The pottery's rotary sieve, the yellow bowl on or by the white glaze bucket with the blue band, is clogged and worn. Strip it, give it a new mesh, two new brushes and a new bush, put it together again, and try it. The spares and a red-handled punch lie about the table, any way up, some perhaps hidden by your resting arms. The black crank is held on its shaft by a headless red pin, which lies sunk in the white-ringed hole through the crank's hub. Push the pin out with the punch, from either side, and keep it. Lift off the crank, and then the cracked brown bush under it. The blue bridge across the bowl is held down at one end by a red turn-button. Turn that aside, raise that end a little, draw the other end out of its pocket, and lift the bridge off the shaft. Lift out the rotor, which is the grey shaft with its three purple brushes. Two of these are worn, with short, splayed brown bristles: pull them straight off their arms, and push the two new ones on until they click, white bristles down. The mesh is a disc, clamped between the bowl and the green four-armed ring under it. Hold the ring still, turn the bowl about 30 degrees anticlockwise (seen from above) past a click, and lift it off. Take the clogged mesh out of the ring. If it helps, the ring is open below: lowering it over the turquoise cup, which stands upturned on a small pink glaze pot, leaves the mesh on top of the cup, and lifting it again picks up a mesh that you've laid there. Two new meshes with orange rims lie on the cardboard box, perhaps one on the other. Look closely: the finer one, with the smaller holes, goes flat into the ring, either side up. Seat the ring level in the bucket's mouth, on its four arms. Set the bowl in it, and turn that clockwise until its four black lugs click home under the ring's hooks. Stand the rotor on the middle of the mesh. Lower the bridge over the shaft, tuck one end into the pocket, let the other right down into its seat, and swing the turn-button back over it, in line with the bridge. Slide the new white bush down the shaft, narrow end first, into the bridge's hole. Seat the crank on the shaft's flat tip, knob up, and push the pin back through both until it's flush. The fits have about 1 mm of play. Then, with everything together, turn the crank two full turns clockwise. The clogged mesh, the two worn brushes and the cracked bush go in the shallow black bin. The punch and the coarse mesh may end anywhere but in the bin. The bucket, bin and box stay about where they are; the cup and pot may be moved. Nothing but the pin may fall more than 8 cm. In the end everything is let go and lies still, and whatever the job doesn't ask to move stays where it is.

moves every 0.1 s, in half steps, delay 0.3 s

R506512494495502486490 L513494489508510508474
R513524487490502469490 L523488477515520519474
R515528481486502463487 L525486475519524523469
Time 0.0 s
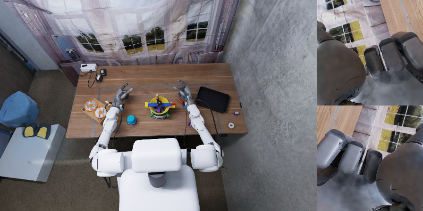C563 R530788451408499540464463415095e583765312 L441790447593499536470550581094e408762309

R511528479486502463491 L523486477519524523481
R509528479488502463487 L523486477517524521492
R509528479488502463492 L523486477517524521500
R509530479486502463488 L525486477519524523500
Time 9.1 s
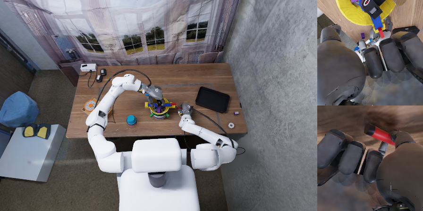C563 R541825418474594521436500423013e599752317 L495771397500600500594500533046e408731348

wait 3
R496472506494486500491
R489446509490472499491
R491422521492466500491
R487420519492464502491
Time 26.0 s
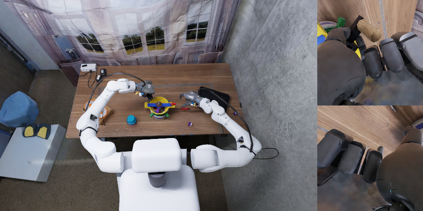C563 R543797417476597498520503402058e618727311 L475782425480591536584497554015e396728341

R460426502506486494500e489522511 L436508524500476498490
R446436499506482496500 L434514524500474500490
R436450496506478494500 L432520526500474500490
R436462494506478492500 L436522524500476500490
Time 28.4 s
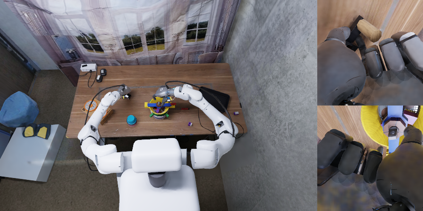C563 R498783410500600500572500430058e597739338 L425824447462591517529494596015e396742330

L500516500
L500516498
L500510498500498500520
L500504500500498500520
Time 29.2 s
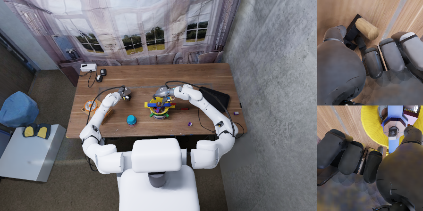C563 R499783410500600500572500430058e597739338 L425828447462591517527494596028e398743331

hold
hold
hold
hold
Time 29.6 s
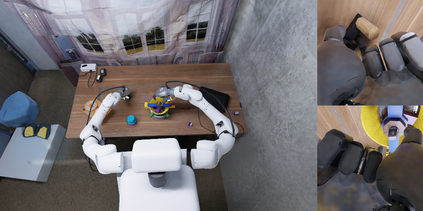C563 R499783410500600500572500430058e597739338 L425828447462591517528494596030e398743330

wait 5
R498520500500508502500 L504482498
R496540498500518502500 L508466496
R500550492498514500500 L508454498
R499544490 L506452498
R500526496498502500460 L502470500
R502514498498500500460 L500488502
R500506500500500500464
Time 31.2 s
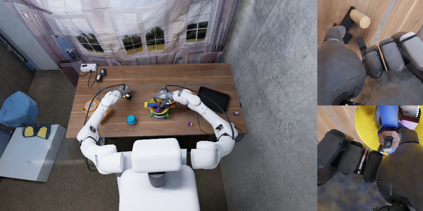C563 R498790410499600501566501425040e597742334 L427820446462591517528494596030e395742329

R502506498
R500506498
R500506500
R502506500
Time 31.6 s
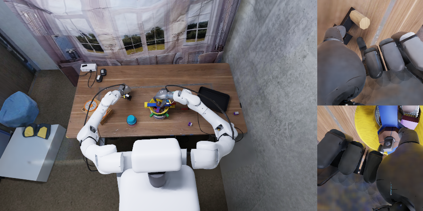C563 R498790410499600501566501425040e597743334 L427820446462591517528494596030e395741328

R502496498
R502486498
R500470500
R500460504
R500458506
R502474506
R502478504
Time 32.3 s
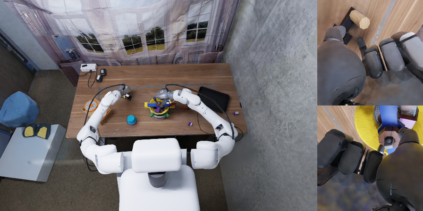C563 R498788409500600499566499425040e598742335 L427820446462591517528494596030e395741328

R502480502
R500476504
R500478506
R502478504
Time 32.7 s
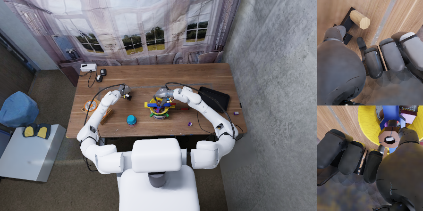C563 R498784409499600499566500425040e598741336 L427820446462591517528494596030e395741328

R500478504
R500482504
R500488504
R500492502
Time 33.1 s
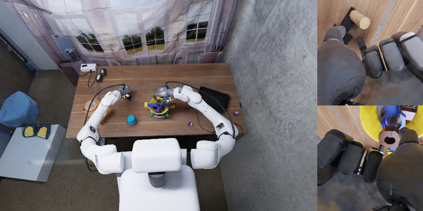C563 R498781409499600499566500425040e598740336 L427820446462591517528494596030e395741328

R500494502
R502494504
R502496502
hold
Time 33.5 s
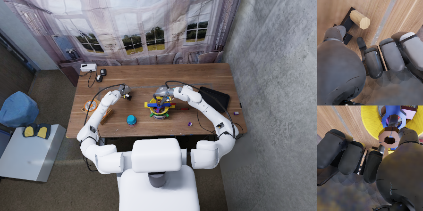C563 R498779409499600499566500425040e598740336 L427820446462591517528494596030e395741328

hold
hold
hold
R530502506500508498490 L514474493498502498521
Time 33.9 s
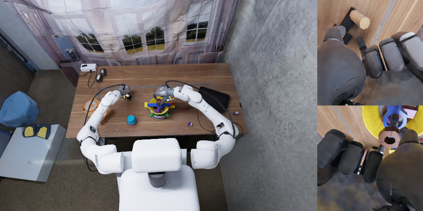C563 R498779410499600500566500425040e598739336 L427820446462591517528494596030e395741328

R560502510502514494490 L529448486496504496521
R576506510500520494490 L537432488498506496511
R546504505500512496490 L522454493
R546506505500512496490 L522454493500504496521
R560504506500516496490 L527446488498506496521
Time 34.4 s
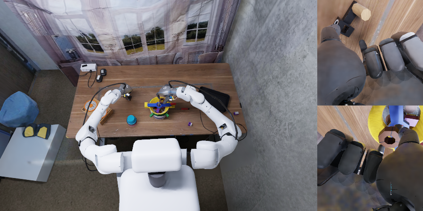C563 R506779411502600501560499420040e602738334 L430814444464592515529496596049e393740328

R576506510500520494490 L533432486498506496511
R548506505500512496490 L522452493
R546506503500512496490 L522450495502504498500
R558506505500516496490 L527444490498504496500
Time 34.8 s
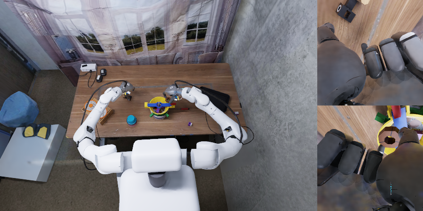C563 R517779413505600501551498414040e607735328 L436805441466593514532497595068e391738327

R574506510500520494490 L535430490498506496500
R548506505500512496490 L520450495
R548506505500512496490 L524452493502504496500
R560506506500516494490 L531448486498504496500
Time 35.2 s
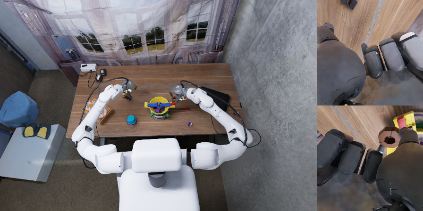C563 R529780415509600500542497409040e612731324 L441795439469594514534498594069e390737327

R576506510500520494490 L539436484498506496500
R546504505500512496490 L526454494
R548506505500512496490e503506480 L537462492500506494500
R562508508500516494490e503510476 L549468481496508494500
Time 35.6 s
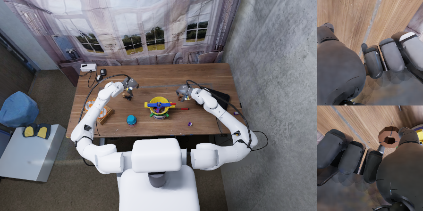C563 R540780417512599500532496405040e615728320 L447785436472595513537499593069e389735328

R576508508500520494490 L561460478496510492500
R552508505500514496490 L543470487498506494500
R552506507500514496490 L543482487498506494500
R564508508498516496490e499514482 L555492477496508494500
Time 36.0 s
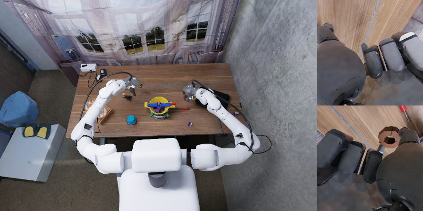C563 R551781418516599499522496403040e617727316 L455779432476596512541499591069e390734330

R579508513500520494490e497520480 L572492470496510492500
R552508507500514496490 L551496479496508494500
R550510505498514496490 L549500477496508494500
R562512508500516496490 L556504473494508494500
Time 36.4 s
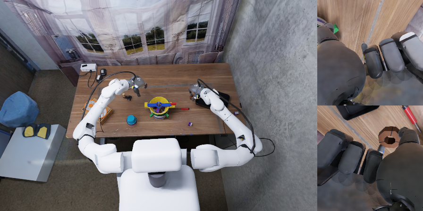C563 R563781420519598498512495401040e618726312 L465775428480597511545499589069e392735331

R580512511500520494490e497516484 L572504468494510492500
R554510505500514496490e493524488 L549504477496508494500
R548518505498514498490 L549508477496508494500
R560526508500516496490 L558512473494508494500
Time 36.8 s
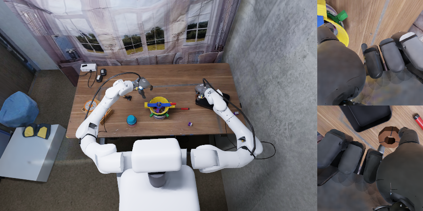C563 R575782422522598496501496400040e618727310 L475775424485598509550500587069e395737333

R574532508500518494490 L572516466492510492500
R546524503498512496490 L550510475496508494500
R544530503498512496490e492520496 L547514477496508494500
R554540507500514496490e490526495 L556520475494508494500
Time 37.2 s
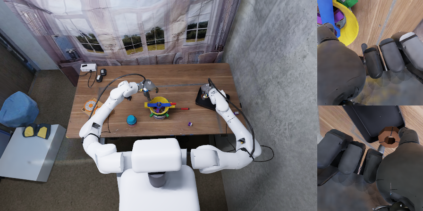C563 R586785424524597494490497401040e617730308 L486776419490599507555500584069e398740334

R562550506500516496490 L568526468494510492500
R542536502498512498490 L547518477496506494500
R538538500498510498490 L545520477494506496500
R550542507500512496490 L554524475494508494500
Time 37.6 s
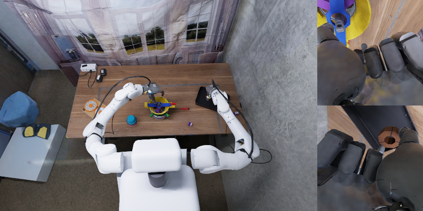C563 R596791425527596493481498402040e616733308 L496779414494600504559500581069e402742335

R560552508500516494490 L568528468494510492500
R538538502498512498490 L545520477496508496500
R536536504498510498490 L521510489
R550540509500512496490 L504502500
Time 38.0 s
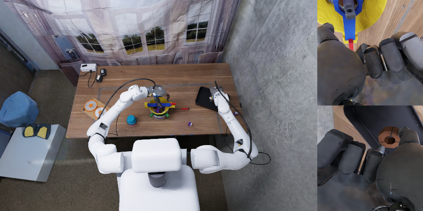C563 R605798427529595490473498404040e615735308 L506782409499600501563500578069e406745336

R560552508500516496490
R538538502500512498490
R530538502500508498490
R528540506500508496490
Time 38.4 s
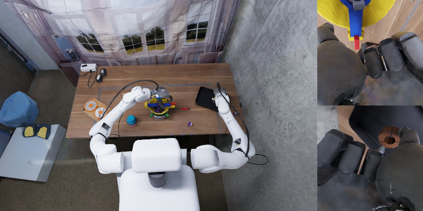C563 R614805428530595488465499406040e613738309 L510784407500600500565500576069e409746337

R530546502498508498490
R520536503498506500490
R512528501
R502526502
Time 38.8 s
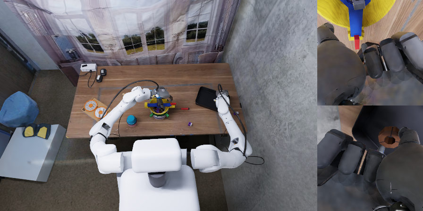C563 R621813429531594486459500409040e611741311 L510784407500600500565500576069e409746337

R500526500
R500522498
R500520500
R500520500
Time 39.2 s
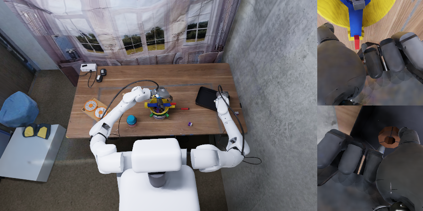C563 R623818429531594485457500410040e609743312 L510784407500600500565500576069e409746337

R500520498
R500516498
R500510500500500498518
R500506500500500498518
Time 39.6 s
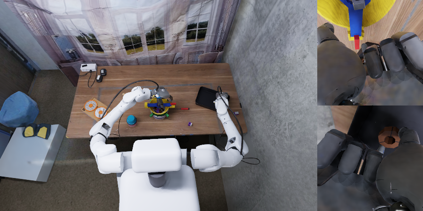C563 R623821429531594485457500410040e608744313 L510784407500600500565500576069e409746337

R498504500500500500516
hold
hold
hold
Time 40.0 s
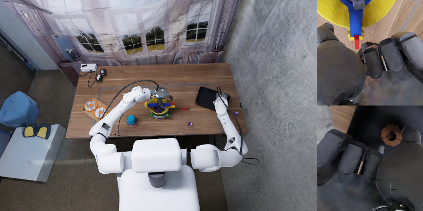C563 R623823429531594485457500410049e608744313 L510784407500600500565500576069e409746337

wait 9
R498480502 L502518502500498498500
R494460504 L504536504
R494444508 L502538492
R496446506 L501528484
R498468502 L499514482
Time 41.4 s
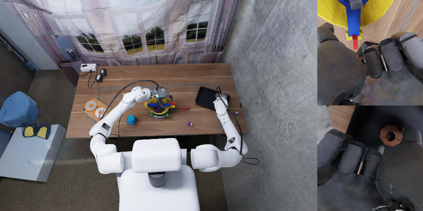C563 R623821429531594484457499410051e608744313 L511786408501600501565499576069e409747336

R500488500 L495508480
R500500496 L495504478
R500500496 L495502478
L499504480
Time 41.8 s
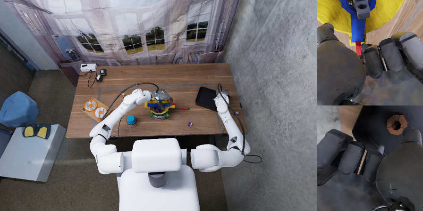C563 R622813430531594485457500410051e610742313 L511790406501600500565499576069e409748334

L501504480
L505504480
L507502480
L509502483
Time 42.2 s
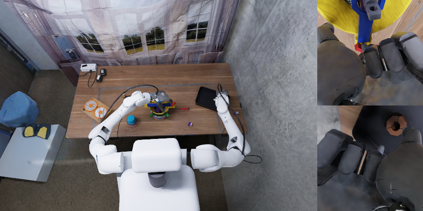C563 R622813430531594485457500410051e610741313 L511790403501600500565499576069e407749332

L511502483
L503494488
L492484492
L490486499
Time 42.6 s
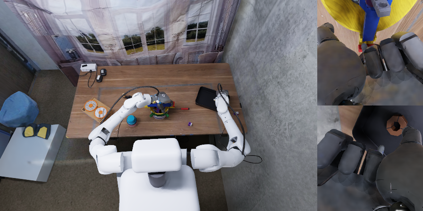C563 R622813430531594485457500410051e610741313 L512790400501600501564499577069e407750331

L490486503
L494484500
L496482500
L496482502
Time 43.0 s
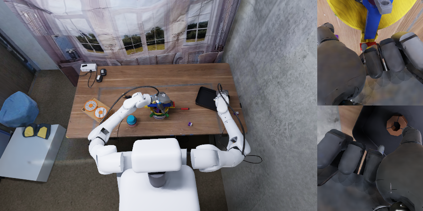C563 R622813430531594485457500410051e610741313 L511788399501600500565499576069e407750331

L496484502
L494484502
L496486500
L496492500
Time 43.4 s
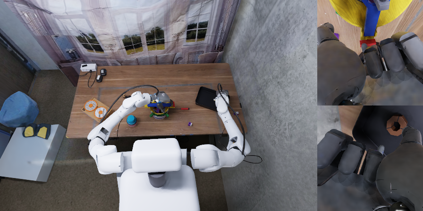C563 R622813430531594485457500410051e610741313 L511785399501600500565499576069e406749331

L498496500
hold
hold
R480480497502498502507 L472486498
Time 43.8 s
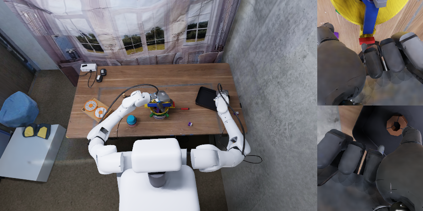C563 R622813430531594485457500410051e610741312 L510783399501600500565499576069e405749331

R460460494502496504507 L444472497
R448446493502494506500 L428466500
R464462496502494504500 L448478499
R466462496502494504507 L446488499
R458458492502496506507 L434492492
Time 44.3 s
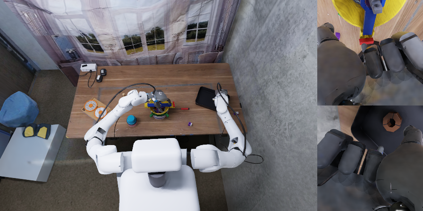C563 R617808429529595486458499409057e611740311 L504779398501600500565499576069e402747330

R450446495504494506500 L420492497
R464462498502496504500 L442494499
R466464496502496504500 L444504497
R458456494502496506500 L436510492
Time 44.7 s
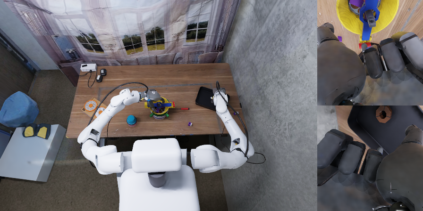C563 R609800427526596488462498408063e613738309 L493776397501600500565499576069e394743326

R450444495504494506500 L420518495
R466462498502496504500 L440516498
R464464496502496504500 L444524497
R454458493502496506500 L440530494
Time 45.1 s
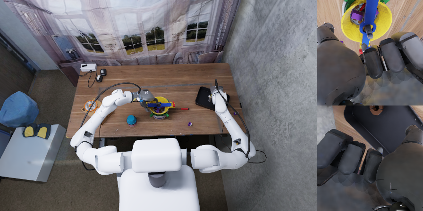C563 R601792426523597489464498407063e614737309 L481776397502600500565499576069e388739320

R444446497504494506500 L428540494
R462462500504494504500 L448530495
R456468499504494504500e508484506 L474516496
R444470493504494506500e506484508 L494506498
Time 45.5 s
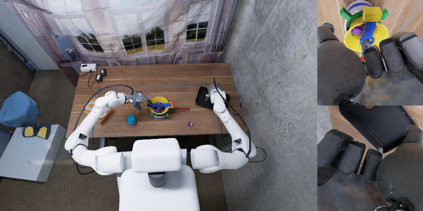C563 R592785424519598490467497406063e614736309 L470780396501600501565498576069e383736315

R430468492504492508500 L498502500
R454480495502494506500
R450488495502494506500
R436492492504494508500e499498510
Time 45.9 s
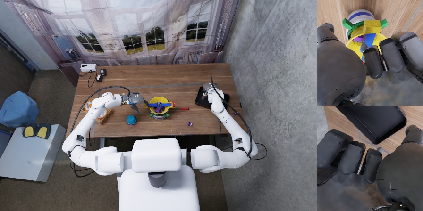C563 R583778423516598492471497404063e615734310 L466782396501600500565499576069e381735313

R420494489503492510500e497498512
R450496493502494504500
R450496495502494506500
R436496492504492508500
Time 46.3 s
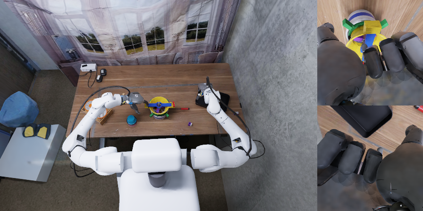C563 R571776421511599494474497403063e614734312 L465783396501600500565499576069e381735313

R422498489503490510500
R448500493502494506500e497500514
R448498495502494506500e497498516
R438496494504494506500
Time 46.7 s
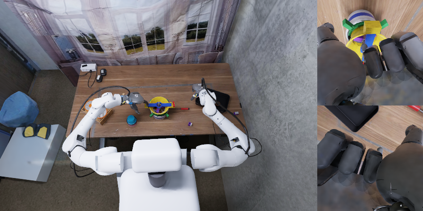C563 R560776419506600496479497402063e613736314 L465783396501600500565499576069e381735313

R420498489503492510500
R446500491502494508500
R448502493502494506500
R438504494504492508500e487512517
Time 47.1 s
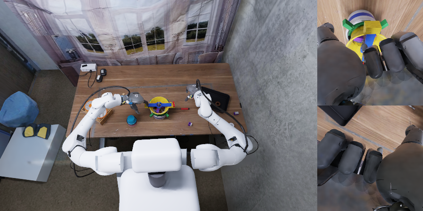C563 R549776417501600497483497402063e611737316 L465783396501600500565499576069e381735313

R421508487501490510500e481516519
R450504491502494506500
R448506493502494506500
R438508494504494508500
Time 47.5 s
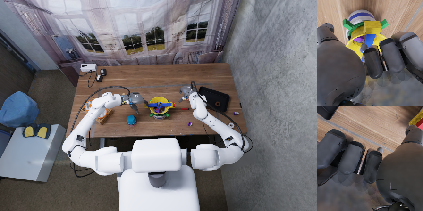C563 R537777416496600498488498401063e608741318 L465783396501600500564499576069e381735313

R421514487501492510500
R448510491502494506500
R448510493502494506500
R438512494504494508500
